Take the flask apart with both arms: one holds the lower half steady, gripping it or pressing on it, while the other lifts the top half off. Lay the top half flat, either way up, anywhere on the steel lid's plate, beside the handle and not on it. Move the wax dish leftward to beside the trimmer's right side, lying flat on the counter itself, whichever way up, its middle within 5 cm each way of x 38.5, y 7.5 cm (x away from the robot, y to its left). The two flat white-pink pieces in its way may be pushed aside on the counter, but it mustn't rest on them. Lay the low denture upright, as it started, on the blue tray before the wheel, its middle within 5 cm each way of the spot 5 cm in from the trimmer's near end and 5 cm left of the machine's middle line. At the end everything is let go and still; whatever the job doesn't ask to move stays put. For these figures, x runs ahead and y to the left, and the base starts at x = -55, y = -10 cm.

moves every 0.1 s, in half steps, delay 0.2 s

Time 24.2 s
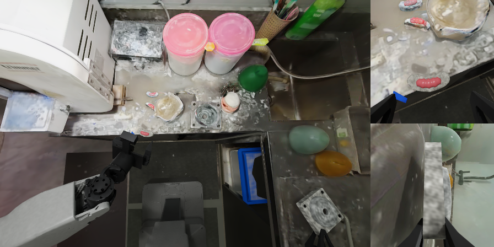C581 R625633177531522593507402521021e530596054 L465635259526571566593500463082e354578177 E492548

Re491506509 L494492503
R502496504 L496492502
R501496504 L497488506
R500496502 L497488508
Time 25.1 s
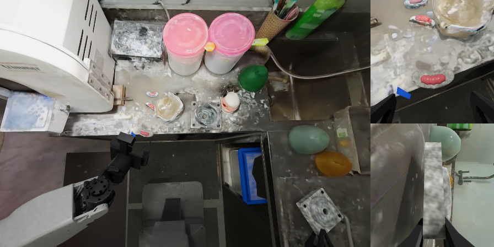C581 R625633177531521593507402520021e529597055 L463636259525570567594500465082e354579175 E492548

hold
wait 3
R500500500490500503516 L508512517
R500502500481500506516 L517526536
R499502496475498507526 L521534540
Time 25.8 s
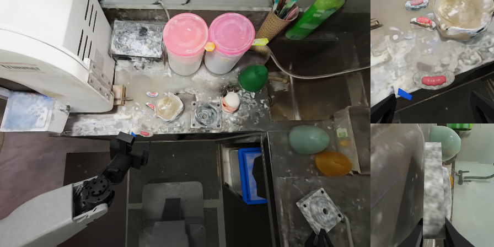C581 R625633177531522592508402521021e529597055 L463635260525570567594500465082e354579175 E492548

R501486496479498507514 L524536533
R501486492475498507515e511492495 L516530518
R499486488475498507509e504498500 L511524511
R494486487477500507508 L509520507e514518496
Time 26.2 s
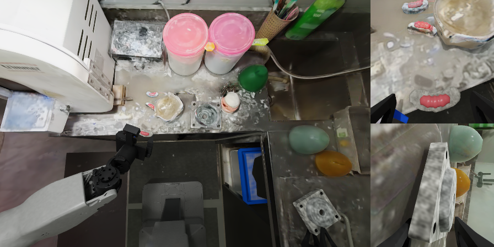C581 R624636176529542586514409540049e532595054 L465641266524570567594501465082e358582178 E492548

R488488487479498509500 L509522507e513520494
R491484477483498506500 L508518499498502498471
R494478469486498502500e482492498 L507512493496502499471
R489456477497496506500e472498503 L503504496498502500483
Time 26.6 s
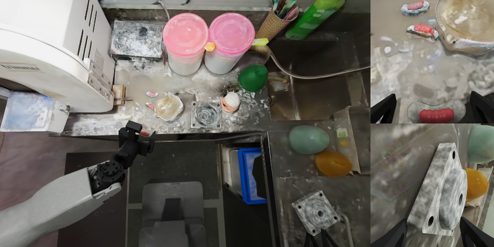C581 R623636173525559577520419555059e533595053 L466643269525569568594500466076e361584179 E492548

R475446491506492513500 L502504498498500500491
R462446499511486521500 L502504498498500500491
R461448495511482523500e496492497 L502504498498502500491
R464464499509482523500e499506506 L501488496
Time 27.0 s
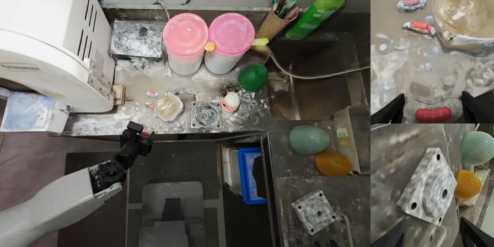C581 R619626171518559578523420555059e531594052 L467644269525569568594500465063e361585179 E492548

R460478515513482527500 L499470494
R453490526510480531505 L497456488e491496489
R463490527505480528505e534516514 L496444486e488496485
R468492534503480526500e536528526 L493436479
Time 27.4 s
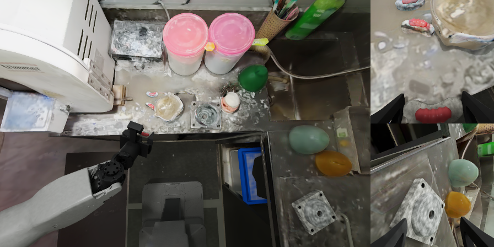C581 R611618173497553585531420551060e534593052 L467643268526571566593500464063e360584178 E492548

R470488548507484527500 L493438463
R476494537504488520500 L494452470
R483494538500488516500e533530534 L495472491
R476494551499484524500e537542550 L498490498
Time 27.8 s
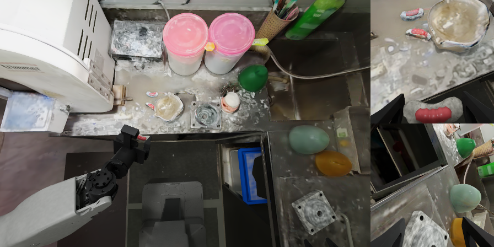C581 R603616180477547585540425552064e541597055 L467632263526571566593499464063e358583176 E492548

R482490549504490518500 L496494502e503506494
R482494549502490516500 L498494502e503506494
R482498551496488519500
R478496551498486518500e535534552 L501502496
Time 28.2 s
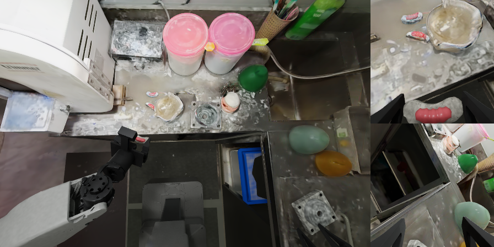C581 R599615189464543583545430556064e548604063 L466628262526570566593499464063e357582175 E492548

R483494559500486516500e530542565 L498496500
R484494565501490520500 L498494502
R479500561496488519500 L500496502
R495494539497492508500
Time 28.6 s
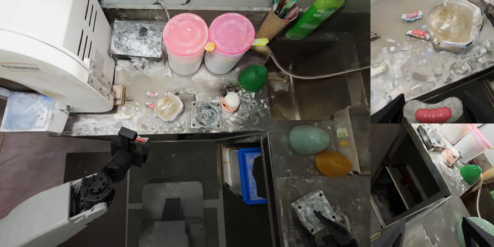C581 R594615199451538578549437561064e556609071 L466629262526570566593499464063e357583175 E492548

R498496531499494506500
R494500529497494508500
R492504529497496510500 L498496502
R495500527499496508500 L500496502e505508493
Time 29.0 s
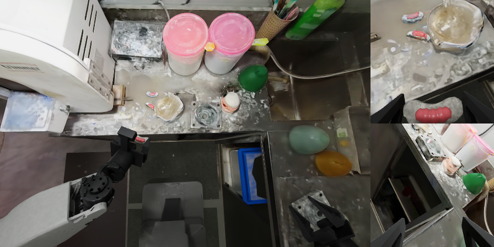C581 R592614208444536575549442565064e563612078 L466629262526570566593499464063e357583175 E492548

R497500521499496506500 Le505510491
R498498516 L503502496
R498498514499498504500 L505504493
R498502512
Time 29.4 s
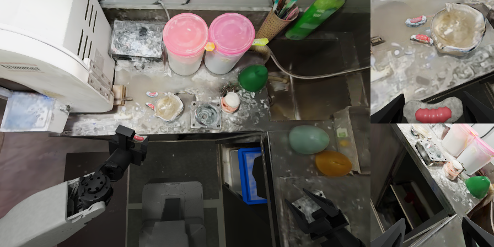C581 R590614212440533573551446567064e565614082 L466628263526570567594500465063e357584174 E492548

R498502512499496504500 L500496502
R497502510 L498494502
R501500506 L500496502
hold
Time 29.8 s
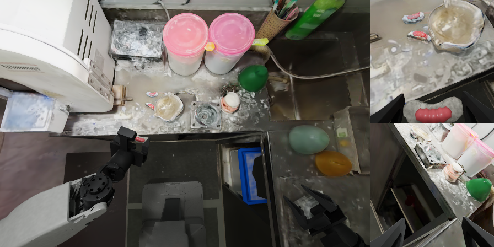C581 R589614215438532572551447568064e566615084 L466629262526570567593499464063e357584174 E492548

hold
hold
hold
hold
hold
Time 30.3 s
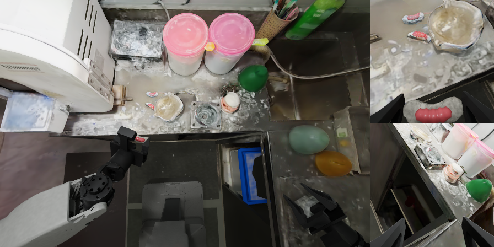C581 R589614216438532572551448568064e567615085 L466629262526570566593499464063e357584174 E492548

hold
R497498504493502507500 L487484508
R493498509486506514500 L474468517
R488496516482508518500 L457456528
R486494518480508521500 L442446536
R490494515486506514500 L455458526
